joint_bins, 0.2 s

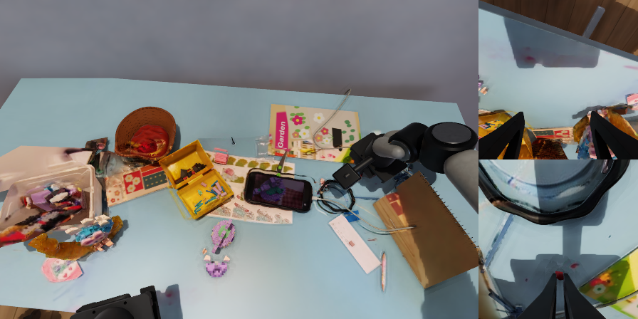R joints -43 22 -33 -48 -57 -22 -68, 562 -272 22, 6 -11 -99, 86 50 -1, 6. L joints -80 71 -114 -124 -63 2 -43, 287 215 100, 34 8 -94, -25 97 0, 58. Camera 277 49 597, 49 -2 -87, -2 -100 1

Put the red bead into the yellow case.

126 136 121 117 139 133 124 5 128 128 128 128 128 128 128 166
